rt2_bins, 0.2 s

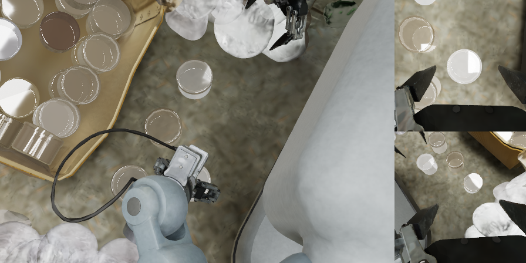R 215 -215 289, 28 41 -87, 83 -57 0, 101. L 197 90 142, -2 -34 -94, -100 -1 2, 100. Camera 130 189 1067, 11 -20 -97, -87 -49 0

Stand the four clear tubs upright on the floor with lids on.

0 128 128 128 128 128 128 0 130 125 143 128 128 128 0
